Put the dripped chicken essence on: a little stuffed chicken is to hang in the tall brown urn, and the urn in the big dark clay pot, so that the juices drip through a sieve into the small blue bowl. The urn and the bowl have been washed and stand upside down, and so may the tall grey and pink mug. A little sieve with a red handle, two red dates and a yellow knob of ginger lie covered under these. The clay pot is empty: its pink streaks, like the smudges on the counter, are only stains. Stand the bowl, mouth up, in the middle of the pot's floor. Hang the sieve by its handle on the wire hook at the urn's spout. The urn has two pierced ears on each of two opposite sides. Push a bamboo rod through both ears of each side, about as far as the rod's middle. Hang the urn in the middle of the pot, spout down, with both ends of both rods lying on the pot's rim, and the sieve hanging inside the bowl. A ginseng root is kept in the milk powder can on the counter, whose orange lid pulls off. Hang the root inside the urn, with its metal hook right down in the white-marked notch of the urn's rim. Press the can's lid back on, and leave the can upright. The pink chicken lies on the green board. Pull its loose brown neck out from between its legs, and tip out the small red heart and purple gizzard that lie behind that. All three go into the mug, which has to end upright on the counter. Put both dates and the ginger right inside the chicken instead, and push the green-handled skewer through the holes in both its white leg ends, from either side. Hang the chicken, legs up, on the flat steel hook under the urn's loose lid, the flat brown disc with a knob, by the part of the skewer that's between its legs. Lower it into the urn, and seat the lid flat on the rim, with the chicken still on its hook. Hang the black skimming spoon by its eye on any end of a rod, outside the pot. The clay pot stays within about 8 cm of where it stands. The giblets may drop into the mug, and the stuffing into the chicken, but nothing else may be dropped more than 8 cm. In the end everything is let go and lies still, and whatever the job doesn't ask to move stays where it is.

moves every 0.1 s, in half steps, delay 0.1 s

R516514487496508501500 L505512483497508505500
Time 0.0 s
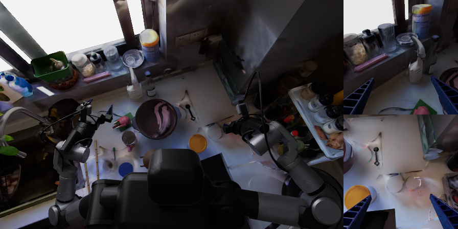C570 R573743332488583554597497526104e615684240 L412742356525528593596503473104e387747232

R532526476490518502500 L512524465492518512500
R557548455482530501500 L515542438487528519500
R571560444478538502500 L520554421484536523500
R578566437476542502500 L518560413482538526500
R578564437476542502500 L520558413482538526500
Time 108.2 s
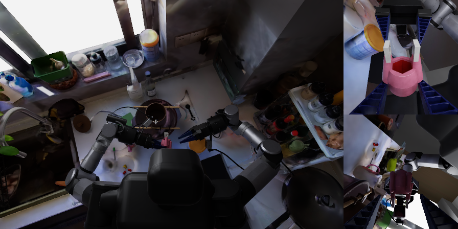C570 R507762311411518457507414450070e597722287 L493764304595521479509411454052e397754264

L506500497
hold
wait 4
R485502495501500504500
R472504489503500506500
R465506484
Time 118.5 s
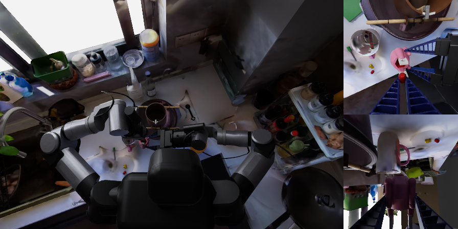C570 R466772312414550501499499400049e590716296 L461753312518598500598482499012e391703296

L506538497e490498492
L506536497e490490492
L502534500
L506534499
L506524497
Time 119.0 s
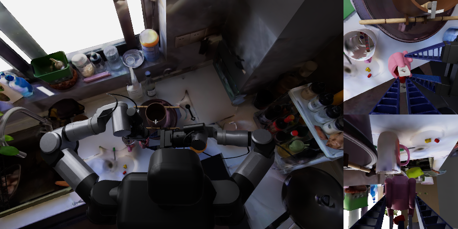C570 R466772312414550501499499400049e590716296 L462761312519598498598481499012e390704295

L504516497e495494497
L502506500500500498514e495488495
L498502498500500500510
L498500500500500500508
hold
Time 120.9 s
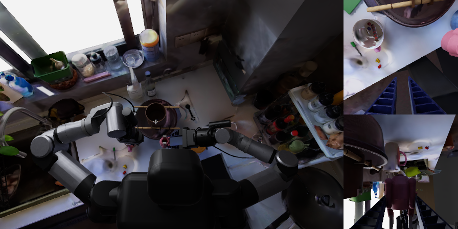C570 R494767312413549500500500400049e607716275 L454757304513599491598485486022e386698291

R464464501 L451576436488530512505
R419468501 L454578437488530514505
R417474493503496504490e466512555 L458580439488530514505
R440488495e471512540 L460582438488532512500
R471496497 L460584440488532512500e504536501
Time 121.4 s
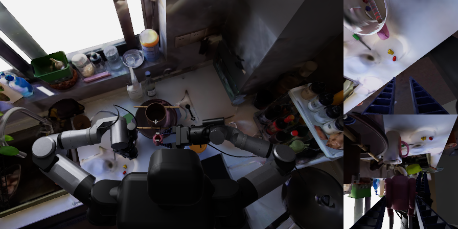C570 R483759313413549501499501400049e605714281 L442776290498598482592494461027e384704288

R491498498 L463584442488530512500e509538506
L468586447486530513500
L470590451486532513500
L477572466490524512500
L485552474491516508500
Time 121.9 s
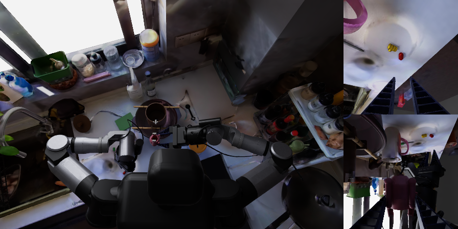C570 R481759312412548501500501400049e603714283 L434798278481595475578499437028e387715290

L492526489496508503500e510508508
L497508493e505494507
hold
hold
hold
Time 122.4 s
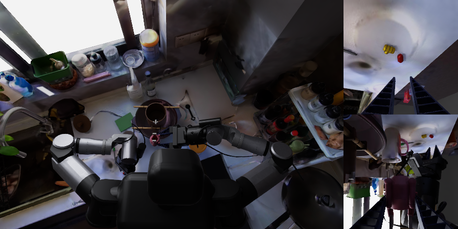C570 R481759312413549501500501400049e603714283 L432803276478594474575499433028e389719291

hold
L498520500500498502500
L496538503
L496544499
L496542499
L498534498
L500528498
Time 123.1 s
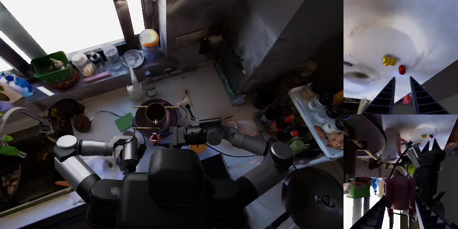C570 R481759312413549501500501400049e603714283 L432812277477594474575500434028e390723290

L500520498
L500514498
L500508500500500500472e503496506
L500504500500500500473e501494506
L498500502500500500485
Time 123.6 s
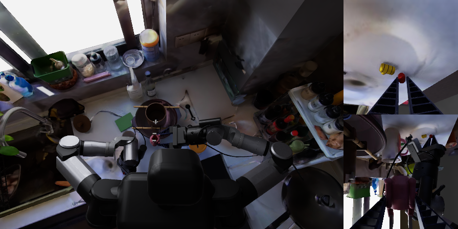C570 R481759312413549501500501400049e603714283 L432815276478594474575500434014e391724290

L498500500500498500489
L500500502500500500489
L500500500500500500489
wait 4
L500482500
L500464500
L505434505504494497490
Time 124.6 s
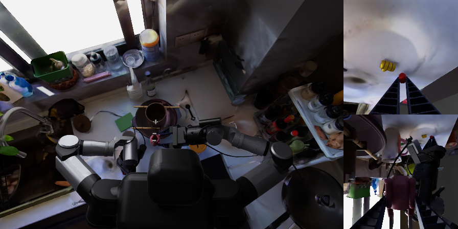C570 R481759312413549501500501400049e603714283 L431813276478594474576500434012e390722290

L507410507505490495490
L515396515507486493490
L520392521509480492490
L530392531512476490490
L535394536514476489490
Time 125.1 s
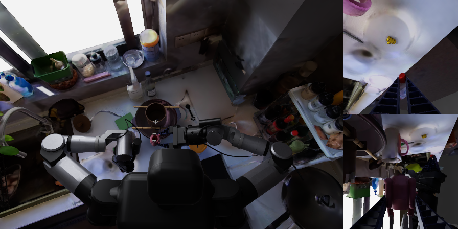C570 R481759312413549501500501400049e603714283 L435789278486596474584498446012e385707289

L545400545514476489490
L550402548512476490490
L553406553512476490490
L555410555512476490490
L561414556512474490490
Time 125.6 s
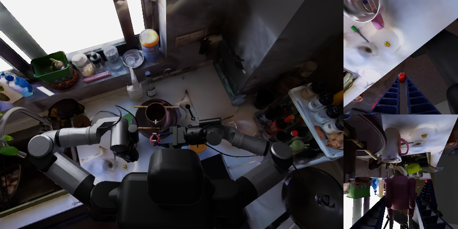C570 R481759312413549501500501400049e603714283 L446763288500598482594494466012e386693290

L566416559512474490490
L570422560510476490490
L573426562510476490490
L577444563510474490490e546466528
L581458564510474488490e548470528
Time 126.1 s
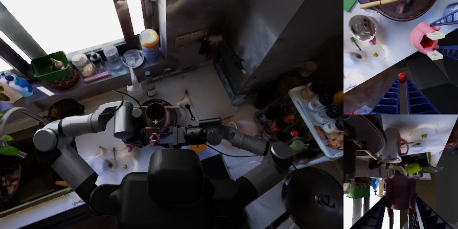C570 R481759312413549501500501400049e603714283 L464744303512599493598488488012e395686297

L562478549509480492490
L545492534505486495490
L523500516502494498490
L507500505
hold
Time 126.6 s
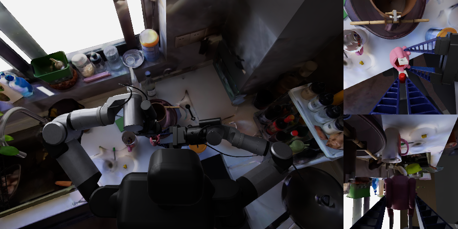C570 R481759312413549501500501400049e603714283 L476740312517598499599483500012e403683302

hold
L502514502
L504528501
L504538497
L506538497
L506536497
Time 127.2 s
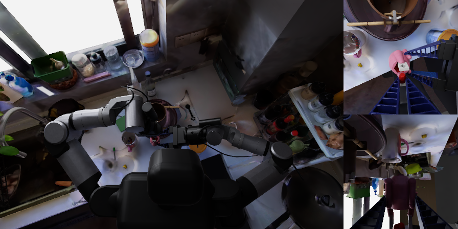C570 R481759312413549501500501400049e603714283 L477745312517598500598483500012e403685302

L506534497
L504526497
L502516498
L502508500500500500514
L500504500500500500510
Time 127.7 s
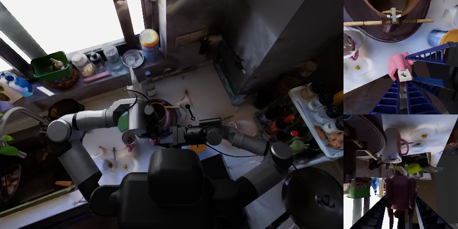C570 R481759312413549501500501400049e603714283 L477751312517598500598483500013e403688303

L500502498500500500508
hold
hold
hold
hold
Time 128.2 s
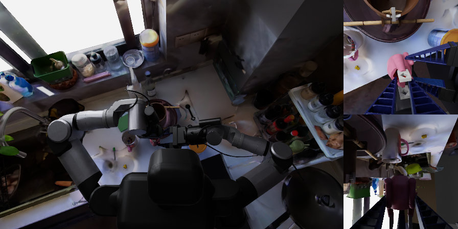C570 R481759312413549501500501400049e603714283 L478752312517598500598483500022e403687303

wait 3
L498482500
L494464501
L484438499498498500500
L472424493496496501500
L454448482494494501500
L440480471492490501500
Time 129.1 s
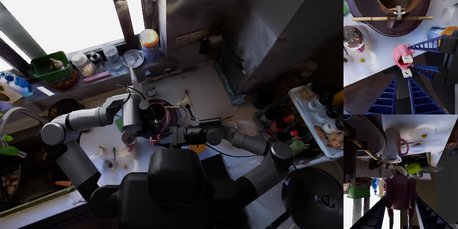C570 R481759312413549501500501400049e603714283 L473740310517599497599483503022e400683300

L427530459489490504505
L424562453487490505505
L428582450485490505506
L433588456487488505500
L437592457485488505505
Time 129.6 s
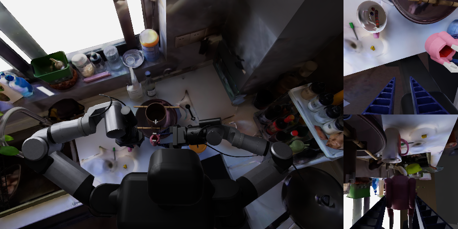C570 R481759312413549501500501400049e603714283 L455751300515598489598487514028e386686288

L441594456484490503500
L445598457484490503500
L446598459485488505500
L450600462485488505500
L455604464484488503500
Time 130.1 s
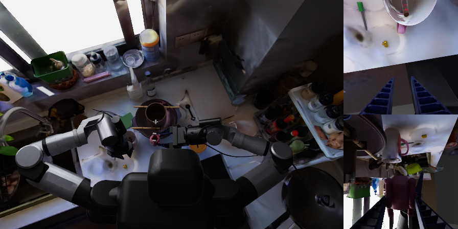C570 R481759312413549501500501400049e603714283 L440776291513597479596493525032e377692278

L462608470484488503505
L469610473485486505505
L480586481489490504500e501560504
L485562486490494502500e502550500
L495530497496496499500
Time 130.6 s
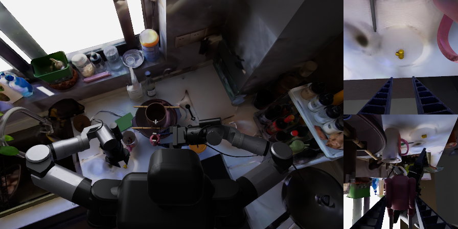C570 R481759312413549501500501400049e603714283 L432801285512594469594499535036e376703277

L498508500
hold
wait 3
L500516502500510500500
L498532502500522500500
L498542500498516502500
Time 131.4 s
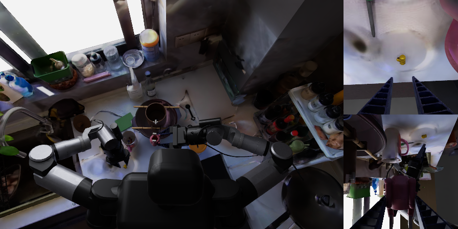C570 R481759312413549501500501400049e603714283 L432805285512594468595499531036e377708278

L498544500498506502500
L498538498
L498532498
L498522498
L498514498
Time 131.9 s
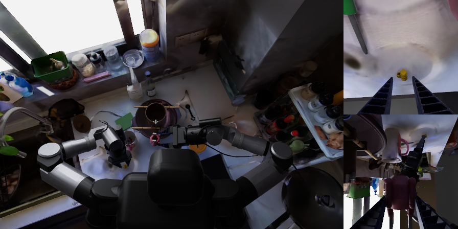C570 R481759312413549501500501400049e603714283 L432814285509594467596500526036e380714280

L500508500500500500464
L500504500500500500464
L500502500500500500477
L500502500500500500482
L500502500500500500482
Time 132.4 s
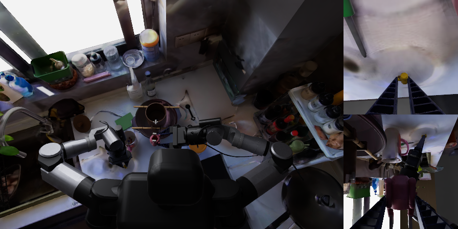C570 R481759312413549501500501400049e603714283 L432815285509594467596500526019e380714280

L500502500500500500482
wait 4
L500484500
L500468500
L503438504502500500490
L507416505504502499490
L514404512510504498490
L523400516512506498490
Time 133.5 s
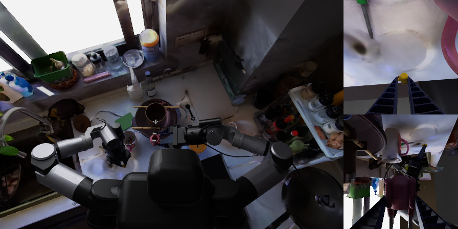C570 R481759312413549501500501400049e603714283 L432802285510594468597499526019e378707279

L532400520512508498490
L537402526512508498490
L542404527512508498490e511478516
L544406530512508500490e517486525
L551408531512508500490
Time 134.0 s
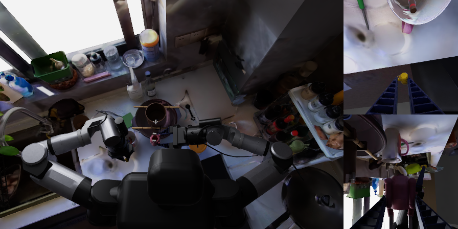C570 R481759312413549501500501400049e603714283 L441777290509597476598496521019e379697281

L551408535514508499490
L554412537512510500490
L556414538513510502490
L560414538513510502490
L562416539513510502490
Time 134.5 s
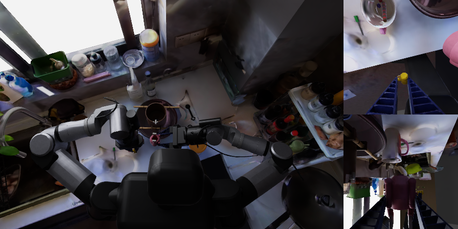C570 R481759312413549501500501400049e603714283 L455754298507599485599495512019e390691293

L565420543513510504490
L567424542513508504490e578438536
L569452542513508504490e576440526
L567478542513510506490
L550502529509508506490
